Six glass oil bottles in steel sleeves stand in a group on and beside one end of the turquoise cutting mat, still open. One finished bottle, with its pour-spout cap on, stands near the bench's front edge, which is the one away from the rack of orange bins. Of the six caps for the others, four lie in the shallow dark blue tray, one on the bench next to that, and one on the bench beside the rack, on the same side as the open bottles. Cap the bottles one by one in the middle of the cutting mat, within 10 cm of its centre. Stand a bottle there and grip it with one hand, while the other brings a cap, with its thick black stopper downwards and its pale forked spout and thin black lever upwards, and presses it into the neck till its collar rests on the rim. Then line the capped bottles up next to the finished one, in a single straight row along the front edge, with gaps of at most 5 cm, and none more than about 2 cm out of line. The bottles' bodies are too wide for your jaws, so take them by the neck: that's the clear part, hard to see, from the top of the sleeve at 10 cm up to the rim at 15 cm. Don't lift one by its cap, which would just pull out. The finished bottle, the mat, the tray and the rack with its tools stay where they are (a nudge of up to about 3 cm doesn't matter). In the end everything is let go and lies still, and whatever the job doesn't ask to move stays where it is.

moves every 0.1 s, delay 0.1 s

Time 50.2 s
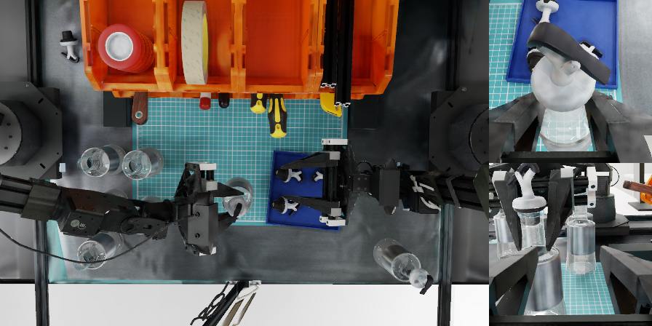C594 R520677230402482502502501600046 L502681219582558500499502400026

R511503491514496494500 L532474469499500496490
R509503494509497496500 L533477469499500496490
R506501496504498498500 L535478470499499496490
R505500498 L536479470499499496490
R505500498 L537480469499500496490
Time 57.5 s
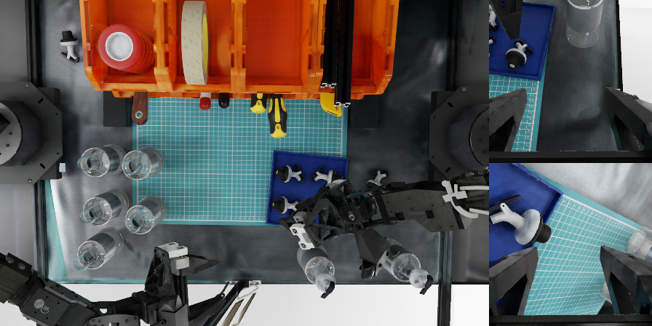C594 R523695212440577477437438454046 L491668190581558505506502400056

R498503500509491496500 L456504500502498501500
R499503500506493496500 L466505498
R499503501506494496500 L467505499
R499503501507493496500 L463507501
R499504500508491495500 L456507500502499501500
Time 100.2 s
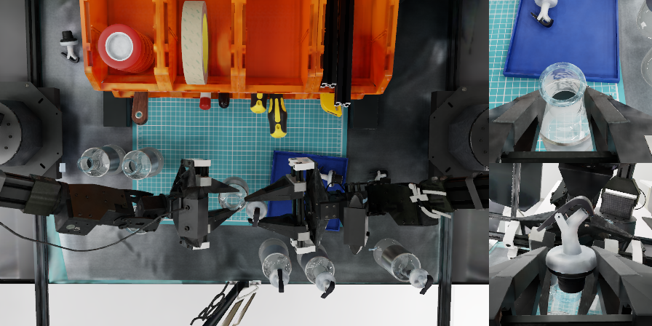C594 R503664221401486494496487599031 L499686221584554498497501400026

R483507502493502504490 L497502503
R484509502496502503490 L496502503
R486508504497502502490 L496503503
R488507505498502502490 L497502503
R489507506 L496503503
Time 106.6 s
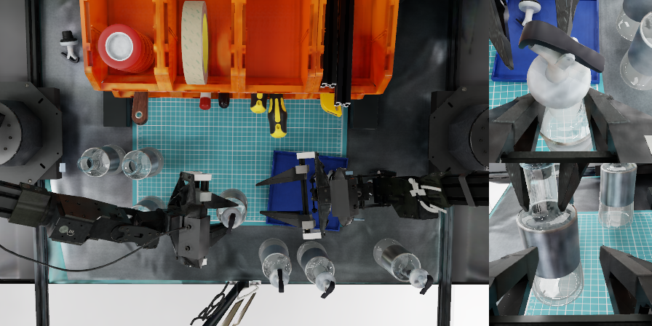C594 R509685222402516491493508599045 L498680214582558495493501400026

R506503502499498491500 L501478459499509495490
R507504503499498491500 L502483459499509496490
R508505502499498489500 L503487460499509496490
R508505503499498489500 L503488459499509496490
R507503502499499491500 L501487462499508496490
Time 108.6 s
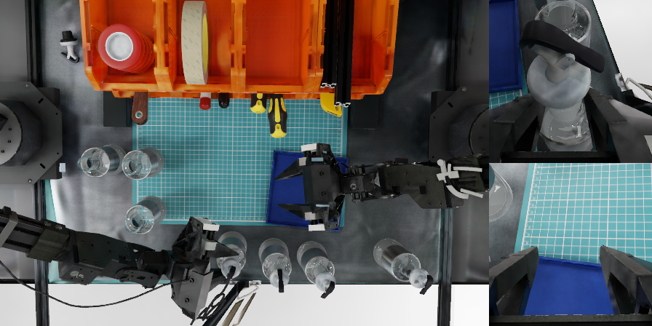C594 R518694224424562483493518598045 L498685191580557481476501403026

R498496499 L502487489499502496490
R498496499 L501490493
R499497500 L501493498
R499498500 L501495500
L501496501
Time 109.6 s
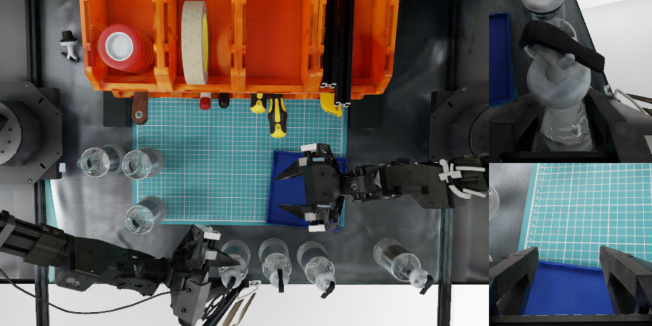C594 R517693224423561483493518598045 L498682188582554479475501403026

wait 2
R505503501501500493500 L501507500501500502490
R509505501500500487500 L502513499501500504490
R513506501500500483500 L502517498501500504490
R515506502500500482500 L503522498501500504490
R516505502500501482500 L502519500502501503532
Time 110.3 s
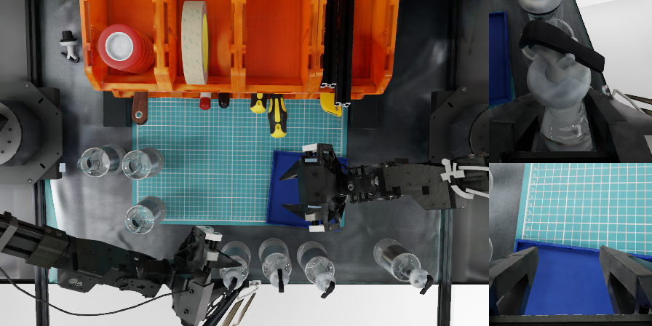C594 R520695224433572483494518598045 L499683188581555479475500403026

R517504502500501481500 L501515500501501502532
R517502502501501481500 L501512502501500502523
R517502503502501482500 L499514503502500503505
R518501503503501482500 L500514503502499503500
R518499503503501482500 L499514503502499503500
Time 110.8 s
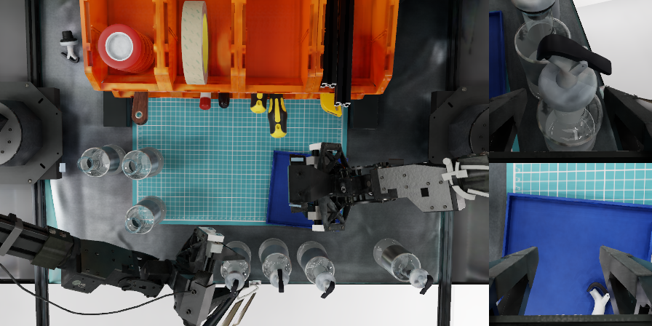C594 R528696224455588484500518598045 L499684187581555478474500403056

R519500504503501482500 L492505505
R519500504504501482500 L485496506
R518500505504502483500 L474487507
R518502504505502484500 L466479506
R515503503504501487500 L467480504
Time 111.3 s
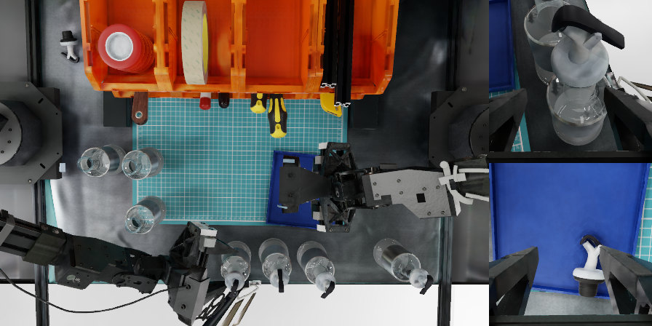C594 R535695226478597489505512599045 L495684190580557480475501403056

R514504502504501487500 L465484504499497499500
R515505502504501487500 L461487505499493499500
R516505502504501487500 L458487505500492499500
R516507501504501487500 L456490505500491499500
R516510500504501487500 L456492508500489499500
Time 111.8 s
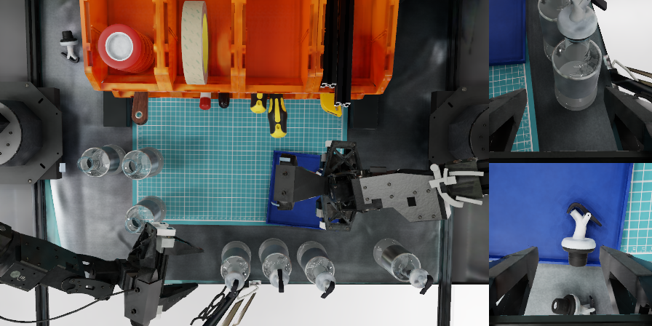C594 R541696227495600494509506599045 L480675192583554486483500401057

R517512501504501487500 L456493509500489499500
R512514500503500490500 L456494510499489499500
R509517500502500494500 L457495511500489499500
R507518499502500496500 L457496512500489500500
R507514498502500497500 L457500514501489501500
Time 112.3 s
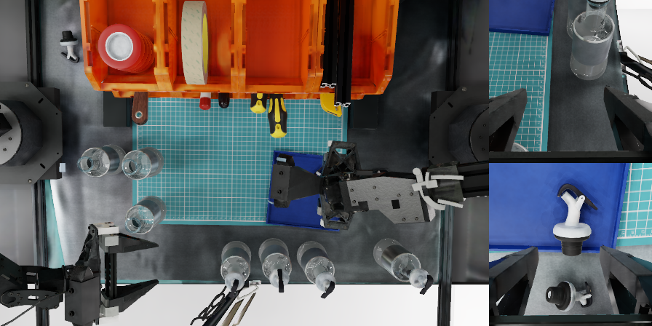C594 R544700228506600497510502599045 L463670197586552500501498400057

R509510499501500496500 L457503516501489501500
R509507499501500496500 L459504516501490501500
R508506500501500497500 L464511517502491501500
R508506500501500497500 L471516516503493502500
R508506500501500497500 L478518515504494502500
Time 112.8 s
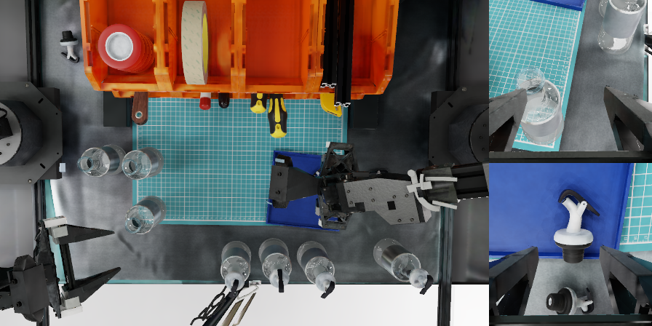C594 R544702228506600498510501600045 L447670203584552513517497402057

R507504500501500497500 L483515512504495502500
R504502500 L487513510504497502500
R502501500 L495513508503498501500
L500513507503499501500
L503513506503500501500
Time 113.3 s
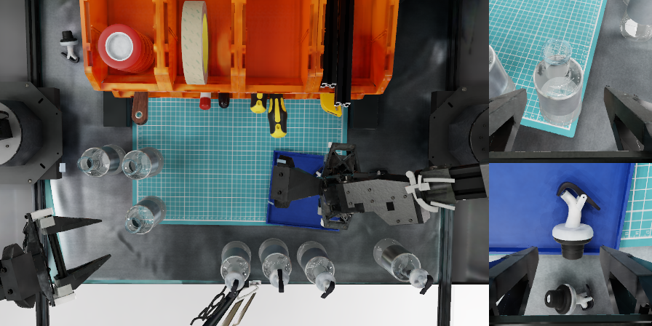C594 R545703228509600499510501600045 L442674207583553519524498403057

L504512506504500501500
L505512507504500501500
L504512506503500500500
L504510506503500500500
L501508505503500501500
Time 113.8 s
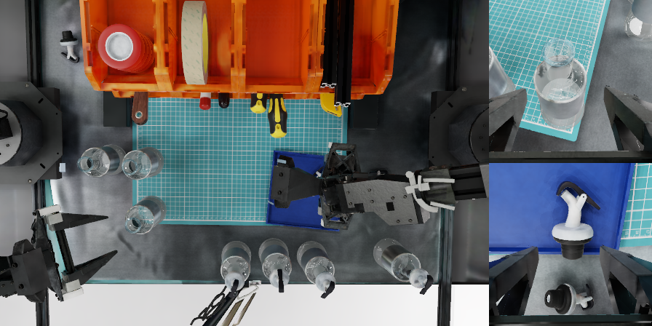C594 R546703228509600499510500600046 L444677208582553520524498403057

L500507504503500501500
L499507504503500501500
L499507504503500501500
L499506504503500501500
L499505503
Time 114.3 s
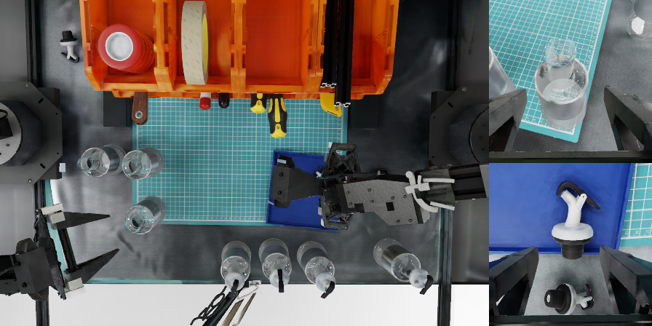C594 R546703228509600499510500600046 L444678208582553520524499403057

L500503503
L500502501
hold
hold
hold
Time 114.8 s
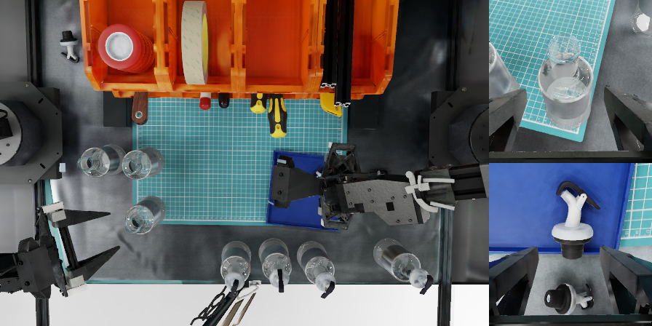C594 R546703228509600499510500600046 L444679209582553521524501403057

hold
R502513501499500497500 L509506504
R505526503499501493500 L519512507
R505528503499500495500 L524515509
R504523503 L524515509
R501514502 L519512505500500499493
R502509502 L514509504500500500493
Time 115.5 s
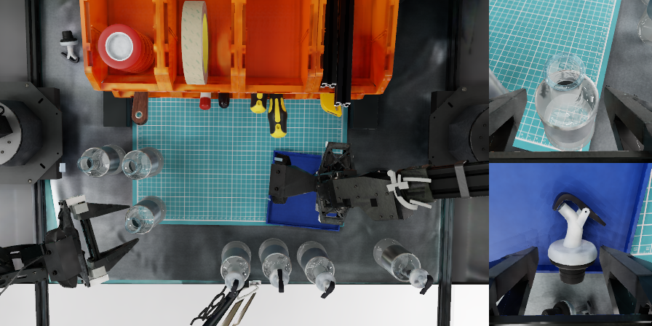C594 R547712228514599498510501600046 L452684211582553521525501403056

R500504501 L507505501500501500492
R501502501 L504502501500500500495
R501501502500500499493 L501500500500500500487
R501501502500500499493 L500500500499500500489
L500500500499500500494
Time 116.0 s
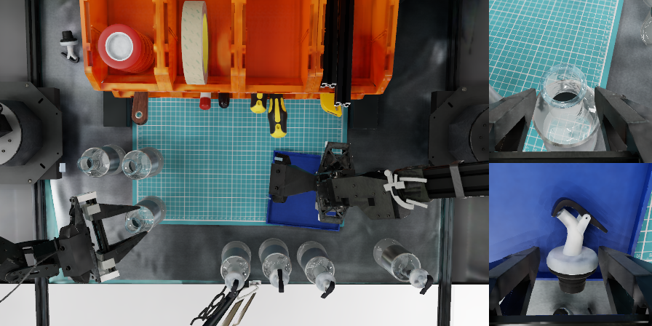C594 R547713228514599498510501600041 L455686212582553521524502403040

hold
hold
hold
R500500500500500500480 L500499500500500499478
R500500500500500500480 L500499500500500499478
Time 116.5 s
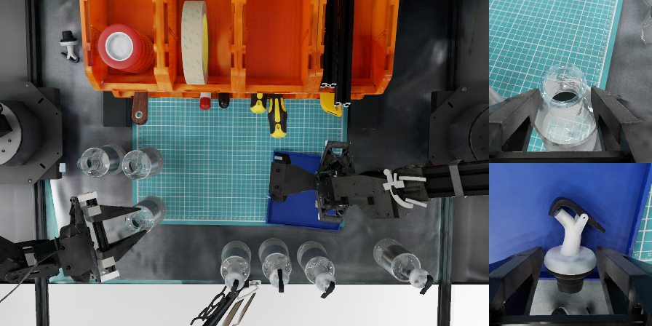C594 R547713228515599498510501600035 L455686212582554521524501403032

R500500500500500500489 L500499500500500500488
R500500500500500500489 L500499500500500500489
R500500500500500500489 L500499500500500500489
L500499500500500500489
R499489500 L500496500
R499480499 L500492500
R493474496498499506490 L501489500
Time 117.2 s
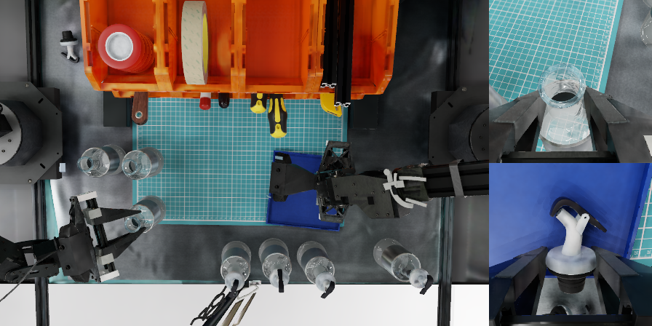C594 R548713228517599498510500600031 L455686212582554521524501403026

R486473492497498512490 L503488499
R486476492497498513490 L504488498
R489481493497498510490 L504489498
R487483492496497513490 L507484498
R482482491494497519490 L511479499
